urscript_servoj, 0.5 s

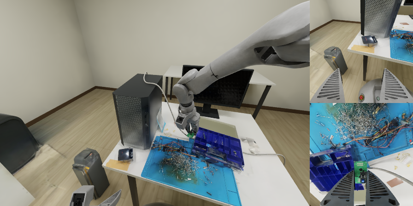R joints 44 -15 -144 -86 17 -9 57, 448 -197 120, 18 -30 -94, 65 75 -11, 34. L joints 143 0 1 -158 1 35 1, 147 233 67, 76 2 -65, 2 -100 -1, 119. Base. Camera -115 24 641, 87 0 -50, 0 -100 0
servoj([0.7708, -0.2611, -2.5087, -1.5062, 0.2980, -0.1549, 0.9944]) # right
rq_move(184) # right
servoj([2.4949, -0.0067, 0.0170, -2.7526, 0.0179, 0.6123, 0.0213]) # left
rq_move(3) # left
set_base([0.000, 0.000, 0.0000])

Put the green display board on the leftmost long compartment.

servoj([0.7360, -0.2661, -2.5187, -1.3890, 0.2980, -0.0950, 1.0279]) # right
rq_move(193) # right
set_base([0.000, 0.000, -0.0006])
